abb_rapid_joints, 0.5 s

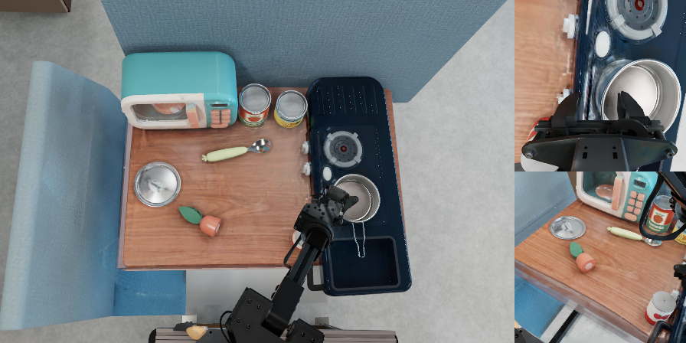R joints -30 17 22 -6 29 142, 316 -194 74, 24 -25 -94, 18 -94 29, 37. Camera 147 3 911, 26 -6 -96, 2 -100 6
MoveAbsJ [-29.7,17.0,22.4,-5.7,29.2,142.4], vmax, fine, tool0;
g_MoveTo 37.3;

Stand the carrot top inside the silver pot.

MoveAbsJ [-29.7,15.3,21.5,-5.3,31.1,141.8], vmax, fine, tool0;
g_MoveTo 51.6;
